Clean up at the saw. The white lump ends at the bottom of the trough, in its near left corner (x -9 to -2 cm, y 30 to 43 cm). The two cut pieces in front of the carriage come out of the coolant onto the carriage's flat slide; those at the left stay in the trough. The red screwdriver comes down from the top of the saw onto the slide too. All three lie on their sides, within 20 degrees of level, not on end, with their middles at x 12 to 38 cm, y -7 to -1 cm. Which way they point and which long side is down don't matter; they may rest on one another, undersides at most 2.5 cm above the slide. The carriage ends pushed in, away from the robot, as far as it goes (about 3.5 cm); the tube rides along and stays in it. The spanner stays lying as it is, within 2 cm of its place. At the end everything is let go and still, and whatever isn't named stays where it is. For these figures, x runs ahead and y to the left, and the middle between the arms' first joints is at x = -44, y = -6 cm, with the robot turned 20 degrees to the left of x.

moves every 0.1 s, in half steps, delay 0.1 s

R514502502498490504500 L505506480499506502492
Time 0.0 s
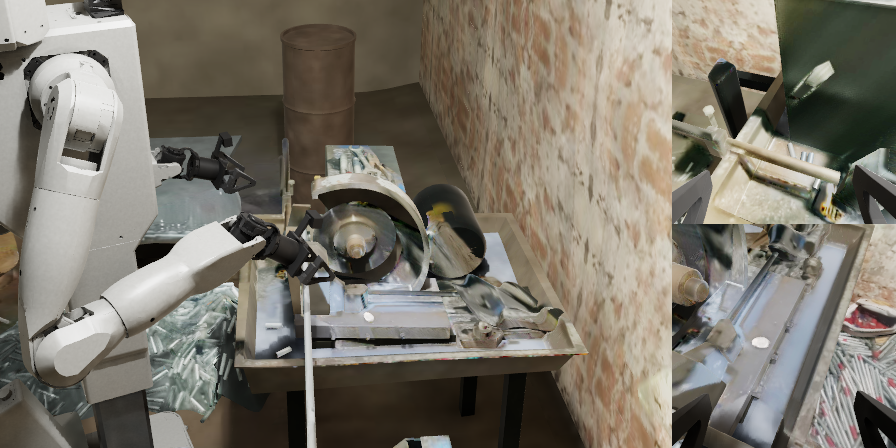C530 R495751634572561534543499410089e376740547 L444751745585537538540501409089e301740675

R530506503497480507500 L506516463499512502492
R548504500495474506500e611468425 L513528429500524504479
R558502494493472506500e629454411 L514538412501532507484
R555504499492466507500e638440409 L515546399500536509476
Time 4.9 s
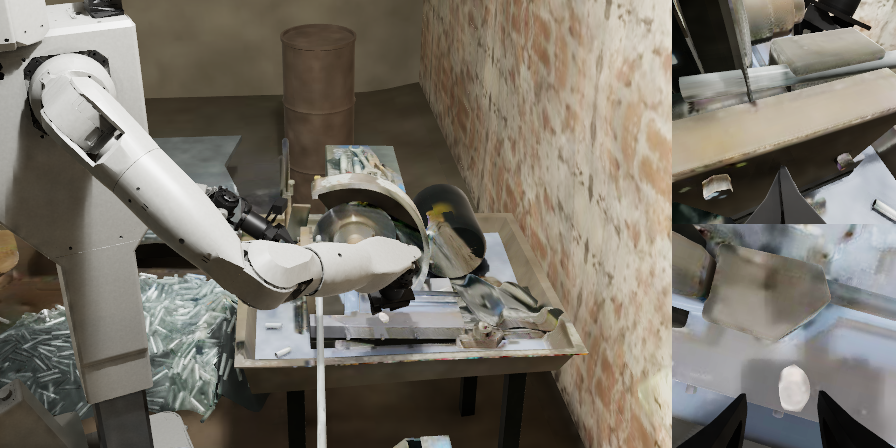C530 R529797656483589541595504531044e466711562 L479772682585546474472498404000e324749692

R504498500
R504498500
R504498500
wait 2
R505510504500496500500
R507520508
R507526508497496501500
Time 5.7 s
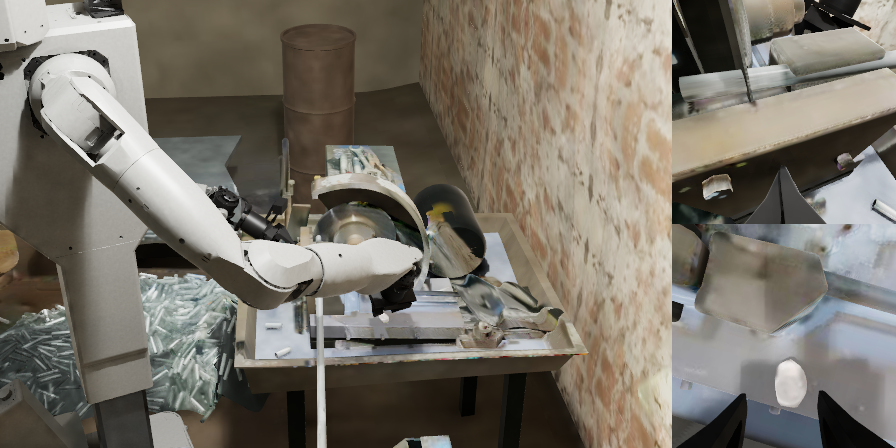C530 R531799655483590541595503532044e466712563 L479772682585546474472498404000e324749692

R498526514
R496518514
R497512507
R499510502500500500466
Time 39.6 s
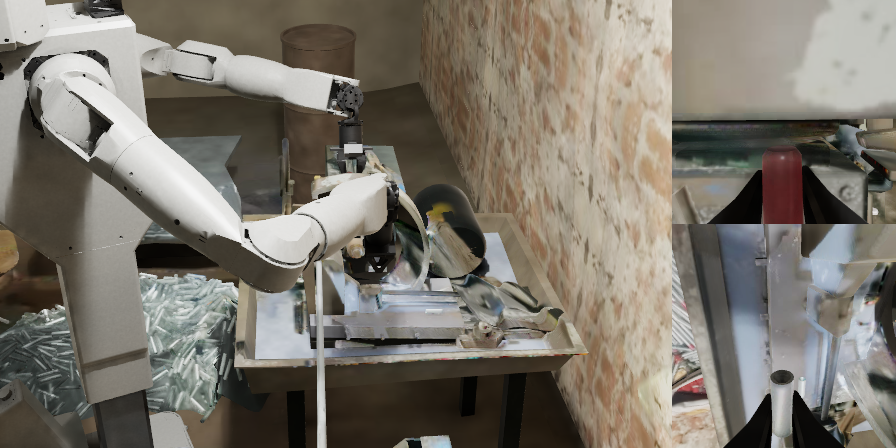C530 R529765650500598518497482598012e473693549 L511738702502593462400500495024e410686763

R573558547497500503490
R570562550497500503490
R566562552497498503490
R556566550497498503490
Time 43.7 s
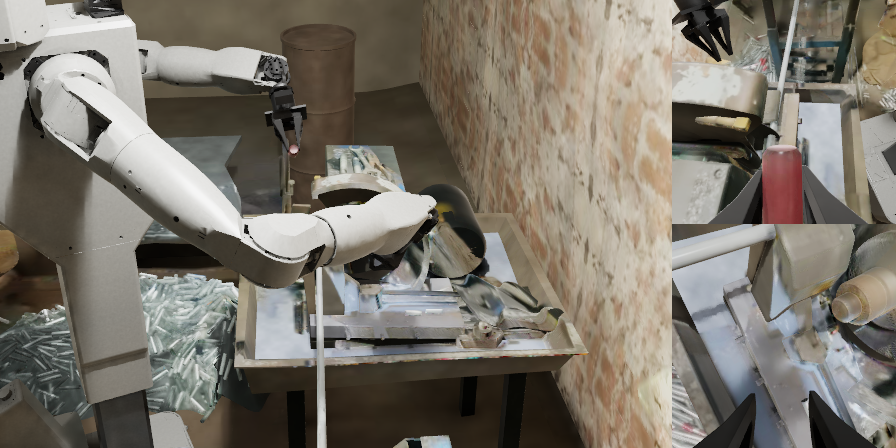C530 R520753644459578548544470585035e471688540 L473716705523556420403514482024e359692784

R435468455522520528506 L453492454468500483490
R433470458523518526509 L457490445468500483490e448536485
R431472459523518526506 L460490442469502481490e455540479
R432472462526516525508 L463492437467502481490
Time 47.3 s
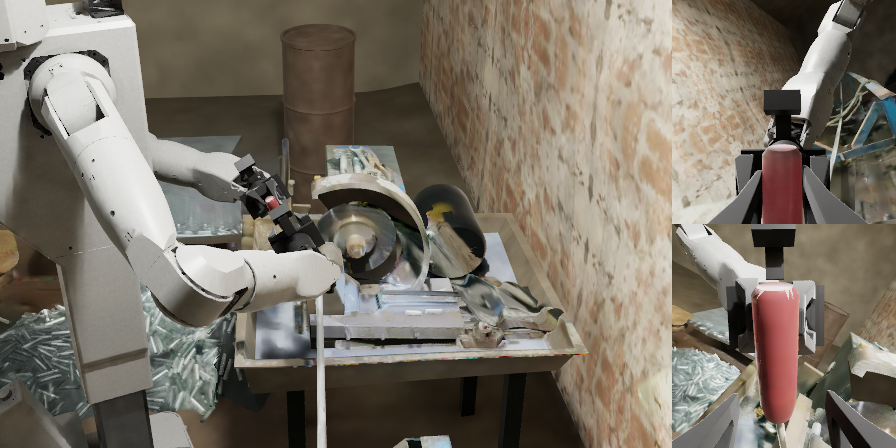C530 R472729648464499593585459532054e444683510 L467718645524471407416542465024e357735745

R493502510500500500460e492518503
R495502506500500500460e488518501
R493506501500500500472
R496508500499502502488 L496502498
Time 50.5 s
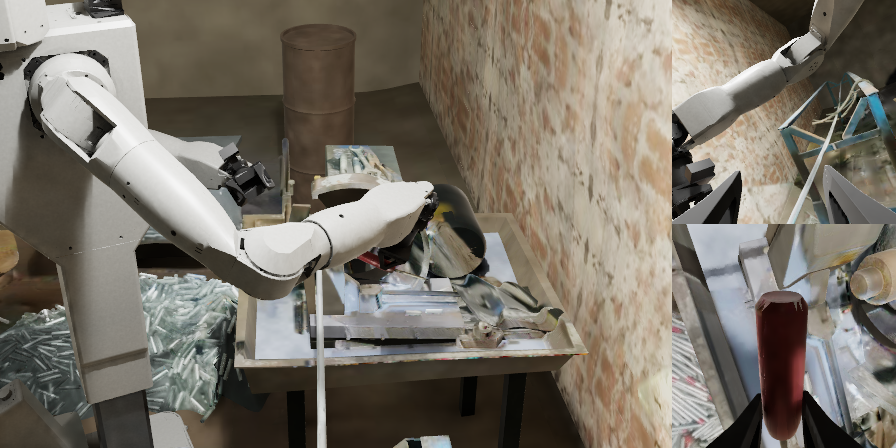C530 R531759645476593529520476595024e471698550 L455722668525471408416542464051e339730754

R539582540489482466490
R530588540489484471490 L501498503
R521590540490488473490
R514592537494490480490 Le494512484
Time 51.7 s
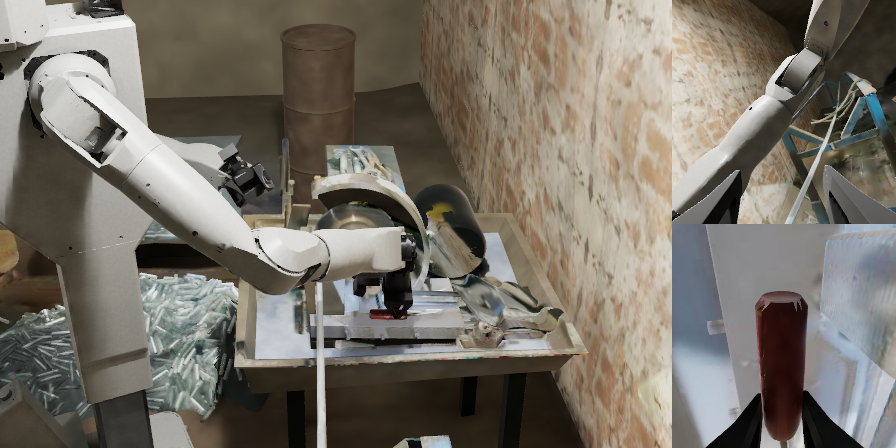C530 R539801659503598519498481598024e470711572 L455722669524471407416542465051e338731751

R504500495498500499519
R503500497498500499513
R502500496
hold
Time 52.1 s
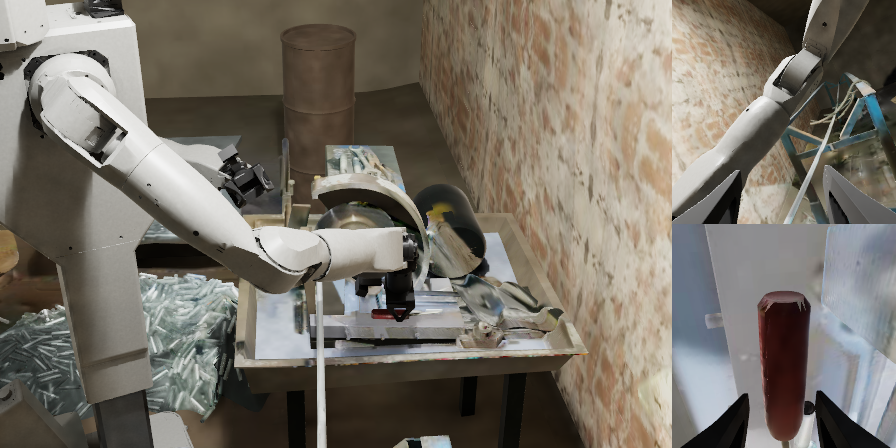C530 R539801659503598518499482598041e470711573 L455722668524471408416542465051e338732750

hold
hold
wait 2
R502488496
R501474494
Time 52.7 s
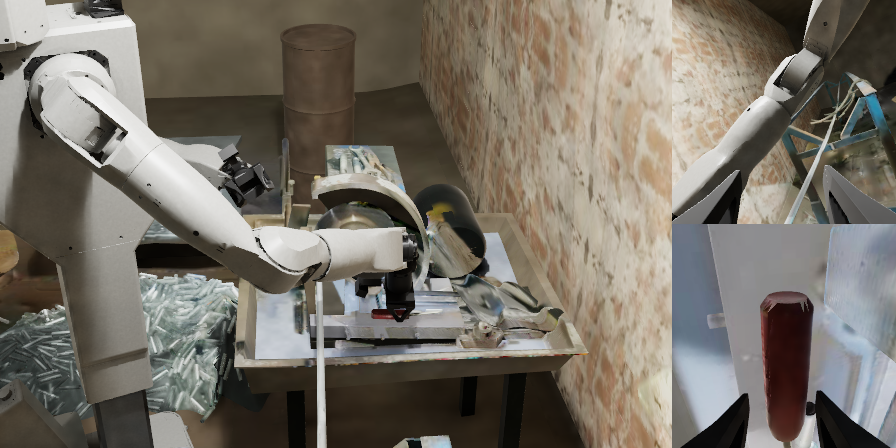C530 R539801659503599517498483599041e470710572 L455722668525471408416542465051e338732750

R502456492
R507442485
R513416475
R516398470
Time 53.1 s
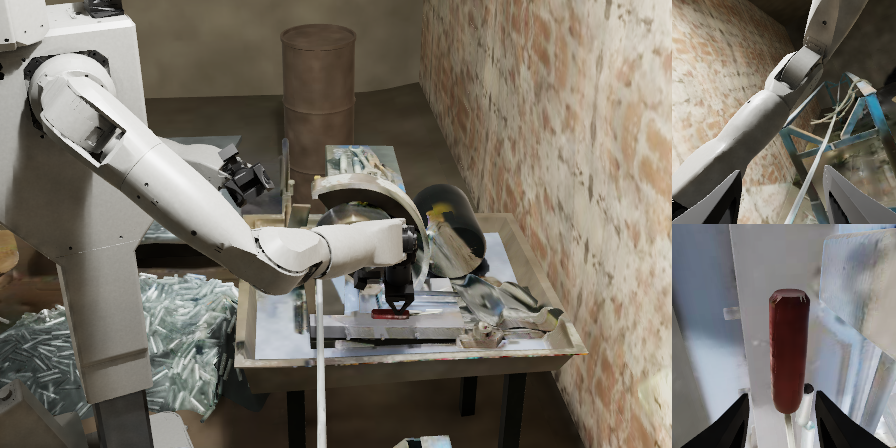C530 R538791656502599516498484599041e471707567 L455722668525471408416542465051e338732750

R517404473
R516418474
R507448484e512468470
R502468490e509474480
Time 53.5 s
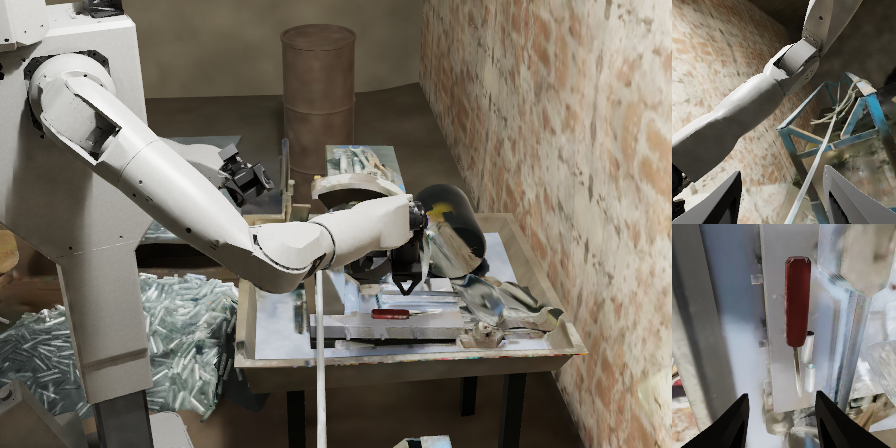C530 R542775651503599517499483599041e473701559 L455722668525471408416542465051e338732750

R499486497
R500492500
hold
hold
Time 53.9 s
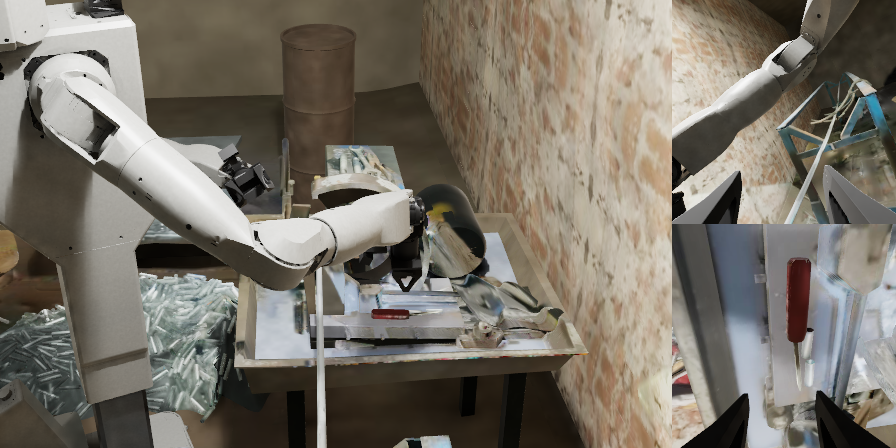C530 R541773651503599517498483599041e474699558 L455722668524471408416542465051e338732750

hold
hold
hold
hold
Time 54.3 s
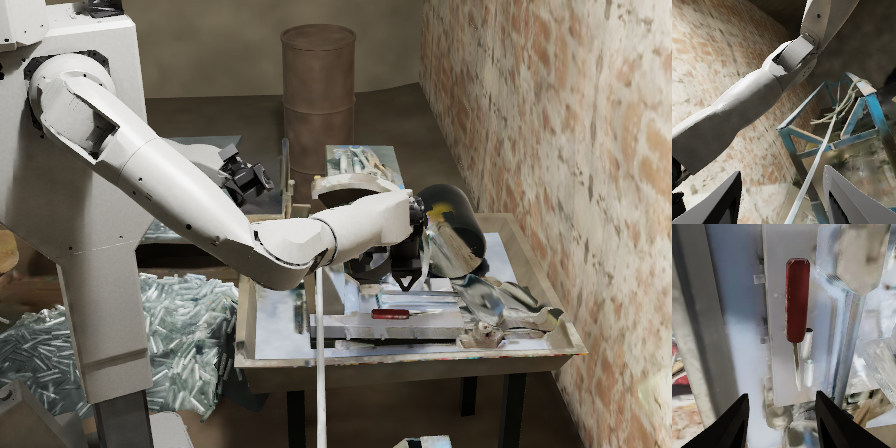C530 R541773651503598517498483599041e474699558 L455722668524471408416542465051e338732750

hold
hold
hold
hold
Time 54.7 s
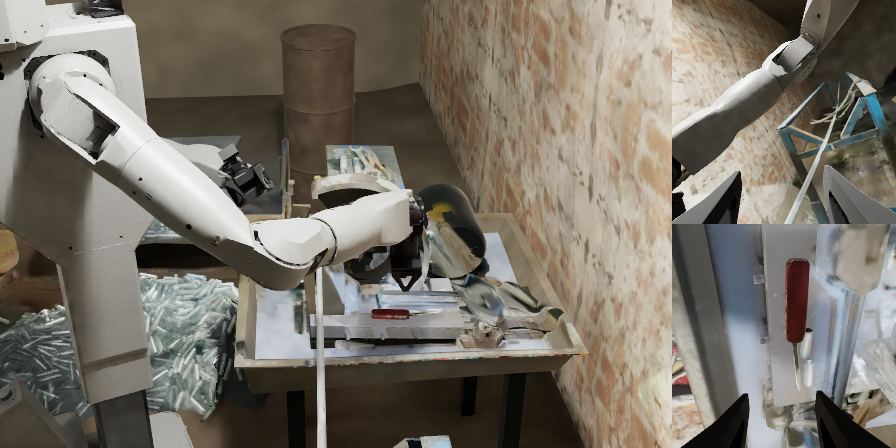C530 R541773651503598517498483599041e474699558 L455722668524471408416542465051e338732750

hold
hold
hold
hold
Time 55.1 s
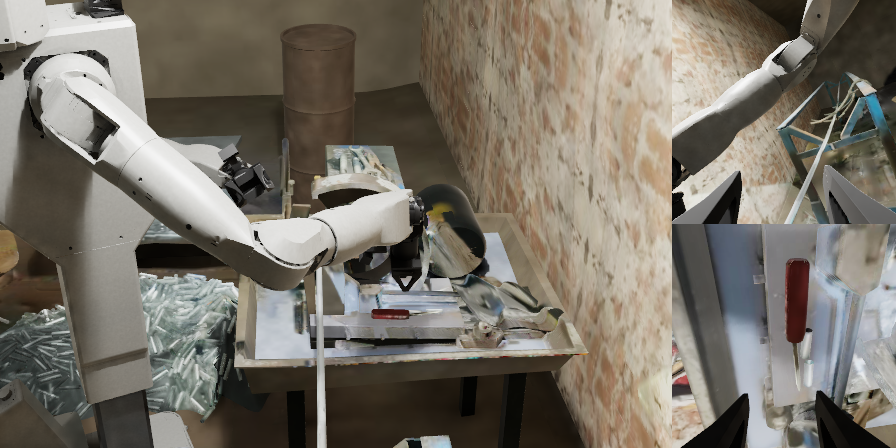C530 R541773651503598517498483599041e474699558 L455722668524471408416542465051e338732750

done
